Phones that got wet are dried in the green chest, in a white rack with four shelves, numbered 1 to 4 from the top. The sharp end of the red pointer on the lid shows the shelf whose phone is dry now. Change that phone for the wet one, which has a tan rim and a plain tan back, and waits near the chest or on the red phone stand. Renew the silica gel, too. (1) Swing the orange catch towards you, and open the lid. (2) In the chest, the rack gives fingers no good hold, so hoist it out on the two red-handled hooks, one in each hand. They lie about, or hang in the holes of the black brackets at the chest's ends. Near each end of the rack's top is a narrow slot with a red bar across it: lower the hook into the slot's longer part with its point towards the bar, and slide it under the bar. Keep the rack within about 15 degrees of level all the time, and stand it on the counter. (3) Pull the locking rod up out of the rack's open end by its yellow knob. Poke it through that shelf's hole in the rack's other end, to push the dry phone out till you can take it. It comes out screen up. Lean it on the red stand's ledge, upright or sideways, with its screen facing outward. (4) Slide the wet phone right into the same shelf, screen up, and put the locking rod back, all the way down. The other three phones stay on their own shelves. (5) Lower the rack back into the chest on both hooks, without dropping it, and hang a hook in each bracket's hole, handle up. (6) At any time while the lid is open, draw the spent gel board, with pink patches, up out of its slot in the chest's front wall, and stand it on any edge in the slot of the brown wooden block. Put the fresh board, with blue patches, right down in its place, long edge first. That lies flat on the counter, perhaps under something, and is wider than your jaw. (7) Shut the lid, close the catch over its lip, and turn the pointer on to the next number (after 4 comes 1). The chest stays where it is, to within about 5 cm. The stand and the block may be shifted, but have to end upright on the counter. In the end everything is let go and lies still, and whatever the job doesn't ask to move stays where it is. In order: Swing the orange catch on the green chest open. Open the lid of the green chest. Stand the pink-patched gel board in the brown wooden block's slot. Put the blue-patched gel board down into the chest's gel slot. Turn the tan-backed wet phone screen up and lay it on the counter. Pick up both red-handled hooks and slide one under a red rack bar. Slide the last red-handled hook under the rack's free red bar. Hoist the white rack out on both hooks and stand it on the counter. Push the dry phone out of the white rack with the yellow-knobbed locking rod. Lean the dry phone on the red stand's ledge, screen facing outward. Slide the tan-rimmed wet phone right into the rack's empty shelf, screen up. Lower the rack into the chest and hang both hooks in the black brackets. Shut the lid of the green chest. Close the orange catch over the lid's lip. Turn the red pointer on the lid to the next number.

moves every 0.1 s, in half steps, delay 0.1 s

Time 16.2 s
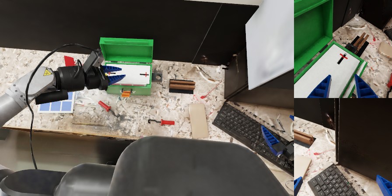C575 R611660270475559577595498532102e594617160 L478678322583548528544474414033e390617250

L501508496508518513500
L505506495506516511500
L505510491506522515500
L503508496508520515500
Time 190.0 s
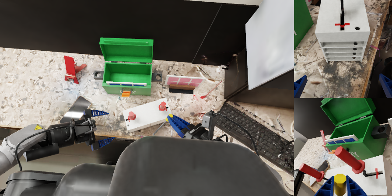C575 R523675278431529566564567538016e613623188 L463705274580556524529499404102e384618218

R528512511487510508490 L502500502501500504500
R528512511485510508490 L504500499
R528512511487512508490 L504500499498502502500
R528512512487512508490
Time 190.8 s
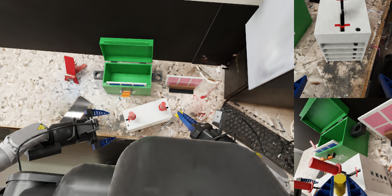C575 R533680283437534570559579515016e614621188 L464705274577559523529499404102e383615221

R524510511491506505490 L502500500
R524510513489508508490 L504500499499502504500
R526512515489510506490
R526512515489510506490 L504500501
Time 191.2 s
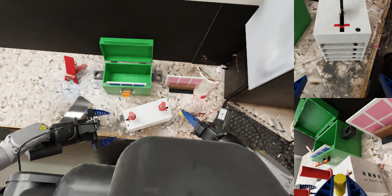C575 R537682285439536571556583505016e615620189 L465705274576561522529499404102e383614223

R524510513491508505490 L504500499500500502500
R524510513491508505490
R524510513491508507490 L502500500499500504500
R526510515491508505490 L502502502
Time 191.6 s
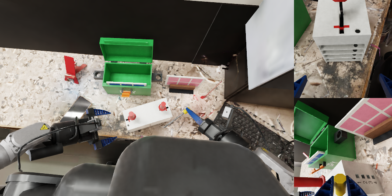C575 R542685287442539571552585495016e616619190 L465705274575562522529499404102e382614225

R528512514489510506490 L504500501
R524510513491508505490 L504500499500500502500
R524510511491508505490 L504500499499500504500
R524510513489508508490
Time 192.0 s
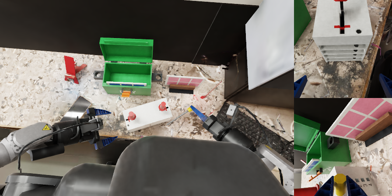C575 R547687289445542572547587485016e617618192 L466706274574564522529499404102e382612227

R526510515489510508490 L502500502
R526512513489508506490 L502500502498500502500
R522510511491508505490 L502500502
R522512511491508505490 L504500499501502504500
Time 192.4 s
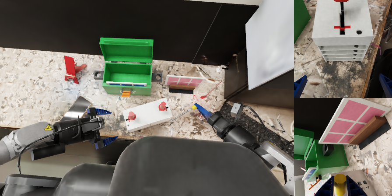C575 R551689292447545572541588476016e619617195 L466706275573565521529499404102e382611230

R522516513489508506490 L504500499
R522518515489508506490 L504498499501500504500
R522516515489510508490 L502500500
R519514510491508505490 L504500499
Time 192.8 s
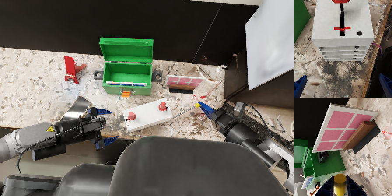C575 R556692294449548571535587466016e620617198 L467706275571567521529500404102e382609233

R511518511491506505490 L504500501498502502500
R506524511491506505490
R506528513491508505490 L502500502501502504500
R504528514491508505490 L502502500
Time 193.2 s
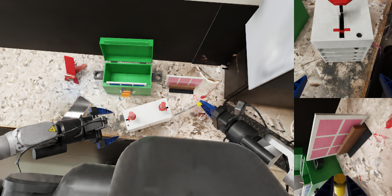C575 R558696296451551570530586459016e620617201 L467706275570568520529499404102e382608236

R504528514491506505490 L504500499498500502500
R504526512493506505490 L504500501498500502500
R503516508496504503490
R497514506496504503490
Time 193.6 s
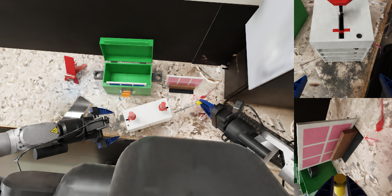C575 R559701299452554570525584453016e619620205 L468706275569570520529499404102e383606240

R497516506496504503490 L502500500500500502500
R495518507496504503490 Le505486526
R497518506496502503490 L502500500500500502500
R497516506496502503490 L502500500498498502500e505488524
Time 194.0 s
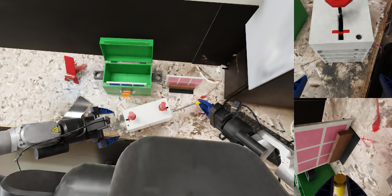C575 R558704300453555569523583450016e618622206 L468706275568570520528500404102e383605242

R497514506496502503490 Le505488524
R495512505496502503490
R497512504496502503490 L500500502500502502500
R499512504 Le505492520
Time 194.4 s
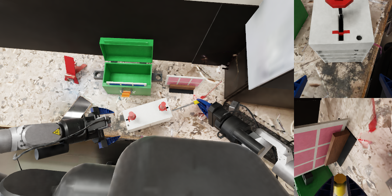C575 R558707301453556569521582448016e618624208 L469706275567571520529500404102e384604245

R499510504498502502490
R496508503 L502500500
R496506503
R498506502498502502490 L502500500498500502500
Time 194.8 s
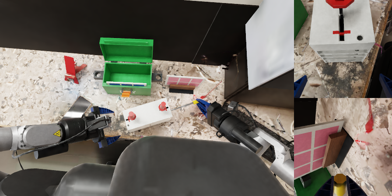C575 R557709301453556568520582446016e617625209 L469706275567572520528500404102e384603247

R499506504
R496508503 Le503498504
R496508503498502500490
R496508503
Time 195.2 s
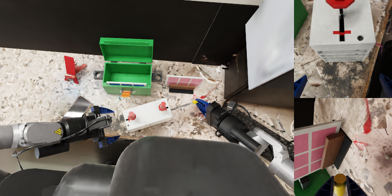C575 R557710302454556568519582445016e616626209 L469706275566573519528500404102e385602249

R499506504498502502490
R499506504 L502502498
R498506502 L502500498
R496506503498502502490 L502500500
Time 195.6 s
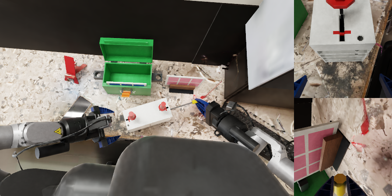C575 R557712302454557568518581444016e616627210 L469706275566573519529499404102e385602249

R498504502 Le506496511
Le504496512
hold
hold
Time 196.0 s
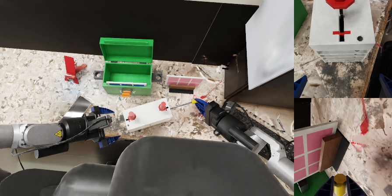C575 R557712302454557568517581444016e616627210 L469706275566573519529499404102e385601250

hold
R496500499 Le506496513
R494498499 Le506496513
R494498499
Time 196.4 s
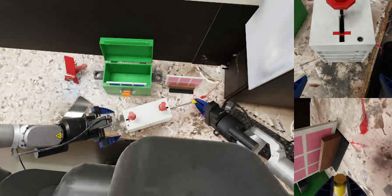C575 R556712302454557568517581444016e615628210 L469706275566572519529499404102e386601251

R496498499
R496500499
R494500499
R494498499
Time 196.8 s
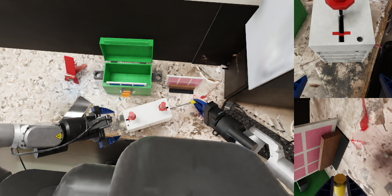C575 R555712302454557568516581443016e615628210 L469706275566573519528499404102e386600252

R494498497
R494498497
R494500497
hold
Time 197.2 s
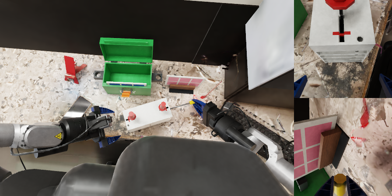C575 R554712301454557568516581443016e615629209 L469706275566573519528499404102e386600252

hold
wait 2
R490498497 Le506496511
R477498493 Le506496511
R473498493
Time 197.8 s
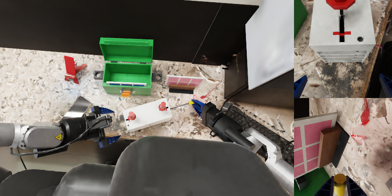C575 R552712301454557568517581444016e614630208 L469706275566572519529499404102e387600253

R473500491
R473500491
R473498491
R473498493500500500490
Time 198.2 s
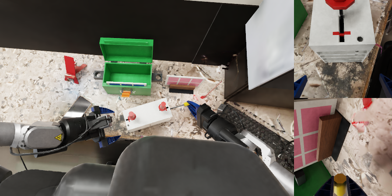C575 R547712299454557568517581444016e612632206 L469706275566573519528499404102e387600253

R473498491
R473498491
R475500493
R477500493
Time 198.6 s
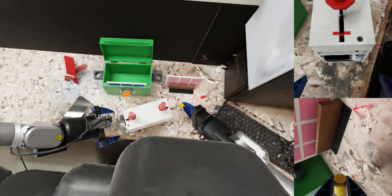C575 R542712298454557568517581444016e609635204 L469706275566573519528499404102e387600253

R479498493
R483498494
R483498496
R483500496
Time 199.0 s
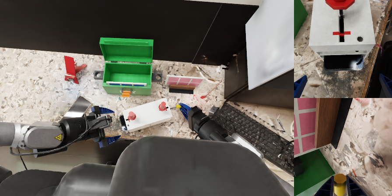C575 R538712297454557568517581444016e607637203 L469706275566573519528499404102e387600253

R485500496
R487500496
R487500496
R490498497
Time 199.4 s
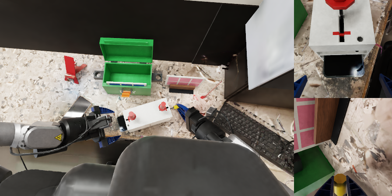C575 R536712296454557568517581444016e605638202 L469706275566573519528499404102e387600253

R492498497
R492500497
R492500497
R492500497
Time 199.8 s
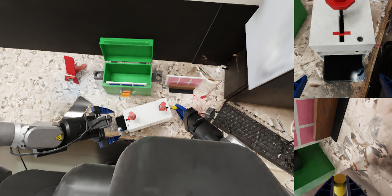C575 R534712296454557568517581444016e604639201 L469706275566573519528499404102e387600253

R492500497
R492500497
R492500497
R492498497
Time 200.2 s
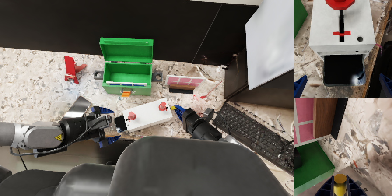C575 R533712295454557568517581444016e603640200 L469706275566573519528499404102e387600253

R492498497
R492500497
R492500497
R494500497
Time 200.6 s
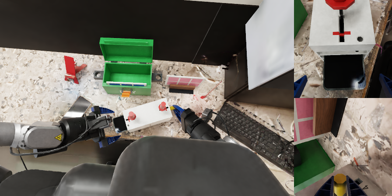C575 R531712295454557568517581444016e602641200 L469706275566573519528499404102e387600253

R496500499
hold
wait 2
L506506501e508504513
L512512502e510512517
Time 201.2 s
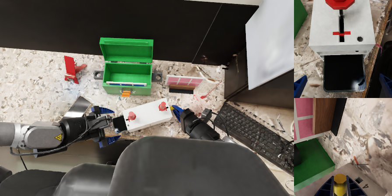C575 R531712295454557568517581444016e602641200 L469706275566572519529499404102e387600254

L514514502
L510514503
L510512503
L508512503
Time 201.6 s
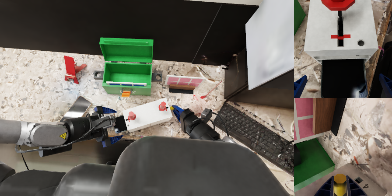C575 R531712295454557568517581444016e602641200 L472709276566572519528499404102e389603256

L508510503e499516494
L506508503e497516490
L506508501
L506508499
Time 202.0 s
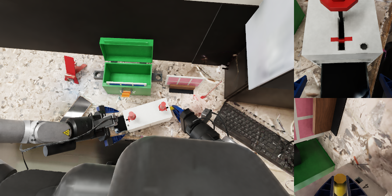C575 R531712295454557568517581444016e602641200 L473710277566572519528500404102e389605257

L506508499
L506508501
L506506503
L506506501
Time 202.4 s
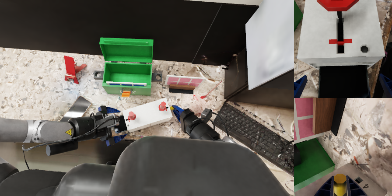C575 R531712295454557568517581444016e602641200 L475712277566572519528499404102e390607257

L504506501e499512494
L504508501e499512492
L506508501
L506508499
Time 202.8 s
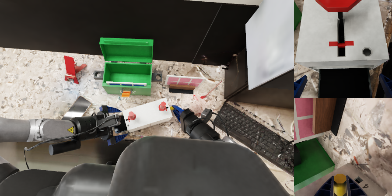C575 R531712295454557568517581444016e602641200 L476713277566572519528500404102e391609257

L504506501
L502504500500500502460
L500500500500500502460
L502498498500500500463e495504491
